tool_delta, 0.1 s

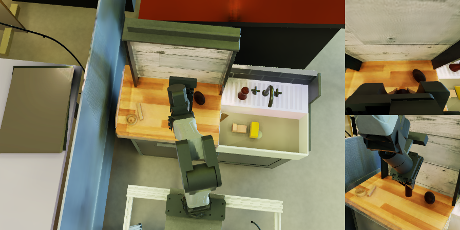R 34 1253 402, 8 72 69, 99 -1 -10, 23. Camera 1418, 0 96 27, 100 0 0

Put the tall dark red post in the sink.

R512497494501502501477
